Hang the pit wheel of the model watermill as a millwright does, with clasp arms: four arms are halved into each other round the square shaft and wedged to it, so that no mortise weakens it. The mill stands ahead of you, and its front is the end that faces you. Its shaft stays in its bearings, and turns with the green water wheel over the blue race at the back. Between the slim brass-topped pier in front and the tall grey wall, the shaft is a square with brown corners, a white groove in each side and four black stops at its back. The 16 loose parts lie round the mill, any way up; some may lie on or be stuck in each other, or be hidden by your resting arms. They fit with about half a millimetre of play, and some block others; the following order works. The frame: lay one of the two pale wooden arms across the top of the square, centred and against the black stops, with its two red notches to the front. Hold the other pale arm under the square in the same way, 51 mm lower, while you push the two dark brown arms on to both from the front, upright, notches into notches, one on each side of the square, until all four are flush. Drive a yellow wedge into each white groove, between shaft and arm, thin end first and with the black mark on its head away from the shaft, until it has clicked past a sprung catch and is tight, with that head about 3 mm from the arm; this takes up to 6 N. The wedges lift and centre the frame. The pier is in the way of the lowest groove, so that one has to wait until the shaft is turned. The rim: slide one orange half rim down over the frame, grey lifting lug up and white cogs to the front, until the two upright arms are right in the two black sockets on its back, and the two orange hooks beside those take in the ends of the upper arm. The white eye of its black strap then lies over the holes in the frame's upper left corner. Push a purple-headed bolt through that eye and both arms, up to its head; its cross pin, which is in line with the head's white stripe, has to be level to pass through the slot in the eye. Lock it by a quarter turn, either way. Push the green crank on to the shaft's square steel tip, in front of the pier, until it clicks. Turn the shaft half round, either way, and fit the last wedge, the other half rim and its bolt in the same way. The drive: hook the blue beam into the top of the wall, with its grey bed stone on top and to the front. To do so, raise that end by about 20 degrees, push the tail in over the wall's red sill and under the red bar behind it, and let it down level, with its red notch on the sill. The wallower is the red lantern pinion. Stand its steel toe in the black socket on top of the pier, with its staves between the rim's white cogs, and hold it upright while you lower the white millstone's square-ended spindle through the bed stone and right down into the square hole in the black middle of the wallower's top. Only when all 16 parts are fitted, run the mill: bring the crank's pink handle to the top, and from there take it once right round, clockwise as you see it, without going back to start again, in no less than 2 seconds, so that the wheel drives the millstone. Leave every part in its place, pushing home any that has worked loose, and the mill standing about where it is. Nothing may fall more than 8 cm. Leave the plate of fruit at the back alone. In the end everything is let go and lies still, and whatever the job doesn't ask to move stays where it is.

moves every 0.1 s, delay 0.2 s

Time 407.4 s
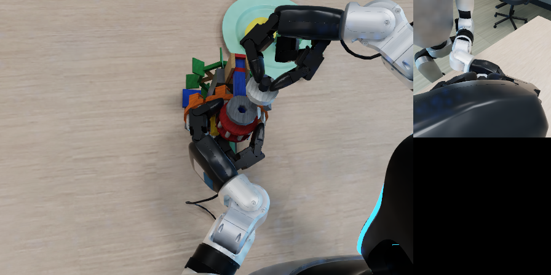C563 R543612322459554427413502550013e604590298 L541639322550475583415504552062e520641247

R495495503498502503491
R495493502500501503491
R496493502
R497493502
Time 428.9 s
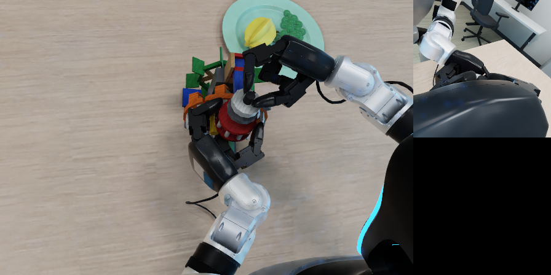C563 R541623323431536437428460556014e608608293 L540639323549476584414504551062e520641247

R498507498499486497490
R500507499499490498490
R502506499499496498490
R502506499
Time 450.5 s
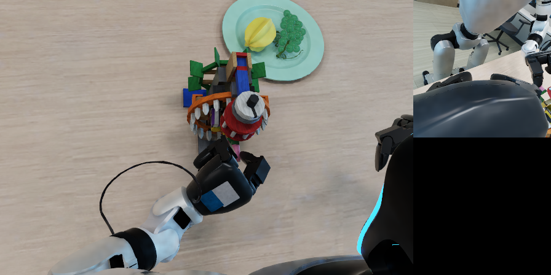C563 R600636302438536430422461548026e626614272 L544651311534554577586448498013e490629259

L503503499
L500503499
L499502499
L499502499
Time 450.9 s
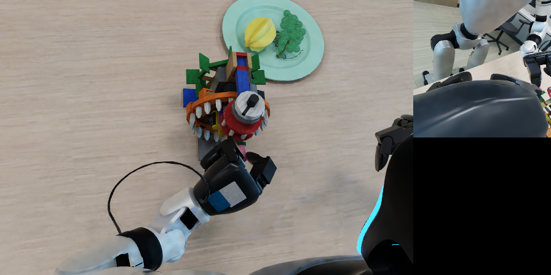C563 R600636302438536430422461548026e626614272 L545651311534554577586449498013e491630259

L499502499
L499502499
L499502499
L499502499
L499502499
L499502499
L499502499
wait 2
L500501499500500500518
L500501499500500500518
L500501499500500500513
L501498501501500499509
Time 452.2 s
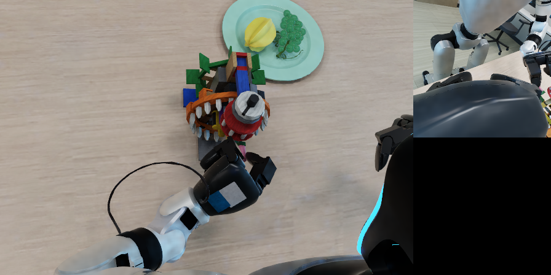C563 R600636302438536430422461548026e626614272 L545652311533556576586450499018e491630259

L501497501501500499507
L501497501501500499506
L501496501501500499505
L501497501501500499505
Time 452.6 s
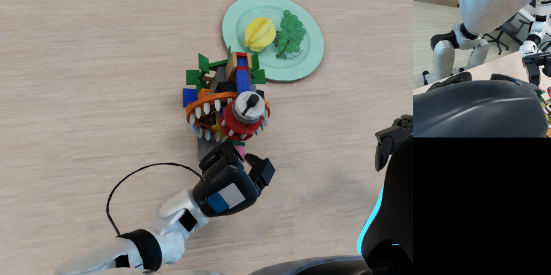C563 R600636302438536430422461548026e626614272 L545653311533556576586450500021e490630258

L498492494501500499505
L494487487
L488482481
L484481480500501501500
L476482488499501502500
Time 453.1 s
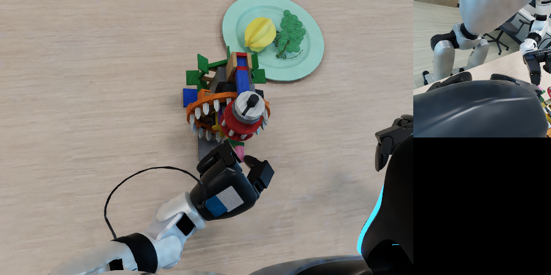C563 R600636302438536430422461548026e626614272 L542649307532556577587450500022e487627256

L470483498498501503500
L468486504497500502500
L467488505496500501500
L465490506497500500500
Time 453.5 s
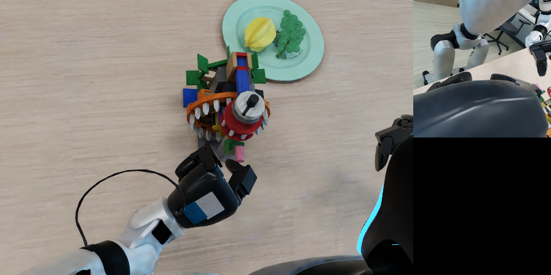C563 R600636302438536430422461548026e626614272 L531644305529559576589455501022e479618253

L465491508
L464491509
L462492509499499498500
L463492509
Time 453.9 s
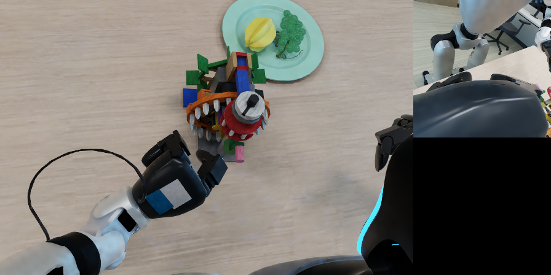C563 R600636302438536430422461548026e626614272 L519640307529560574589455501022e475609253

L475494507
L478495505501500498500
L479495505502500497500
L478496505
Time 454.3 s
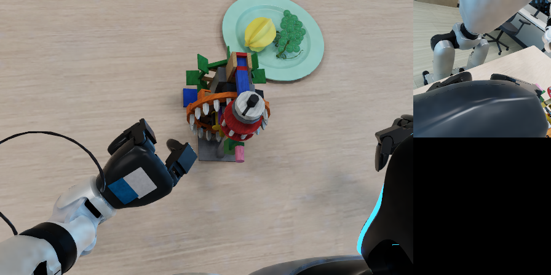C563 R600636302438536430422461548026e626614272 L509638308531559574588453501022e473604252

L481496504501499499500
L484496504
L486497504501499499500e500502495
L487497504e500504495
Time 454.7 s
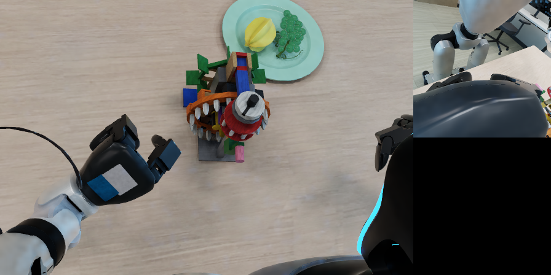C563 R600636302438536430422461548026e626614272 L504637309533557575587451500022e473603252

L488495504503500500500
L489494505503500500500
L490497503
L492498503
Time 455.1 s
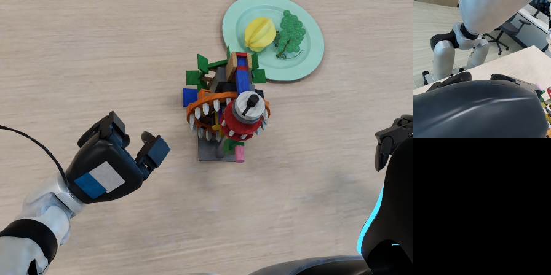C563 R600636302438536430422461548026e626614272 L500636309533556576586450499022e473604251

L495498503
L496498503
L496498502
L496498502
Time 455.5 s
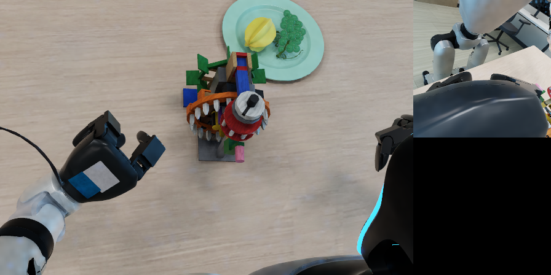C563 R600636302438536430422461548026e626614272 L499637309533556576586450499022e473604251

L496498502
L497498502
L498499501
hold
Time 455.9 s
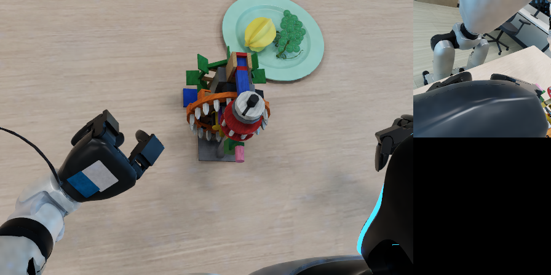C563 R600636302438536430422461548026e626614272 L499636310533556576586449500022e473604251

hold
hold
hold
hold
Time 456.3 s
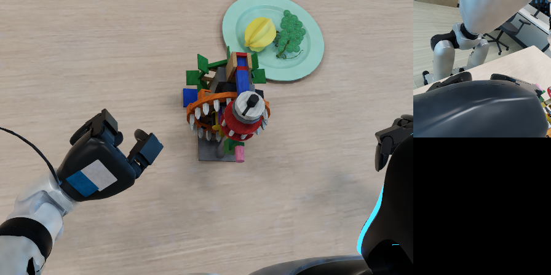C563 R600636302438536430422461548026e626614272 L498636310533556576586449500022e473604251

hold
hold
hold
hold
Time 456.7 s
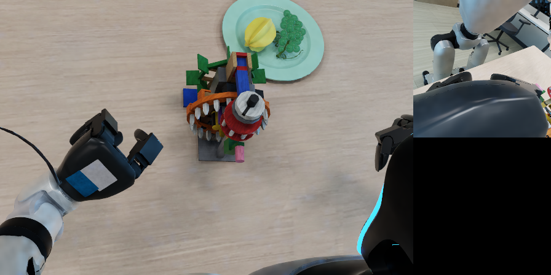C563 R600636302438536430422461548026e626614272 L498636310533556576586450500022e473603251

hold
hold
hold
hold
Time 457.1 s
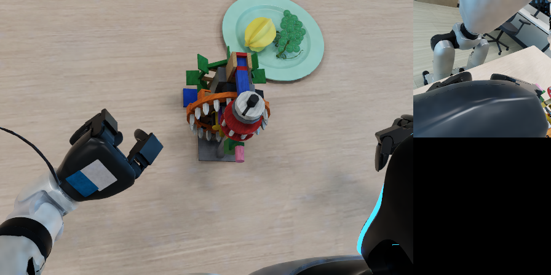C563 R600636302438536430422461548026e626614272 L498636310533556576586450500022e473603251

done
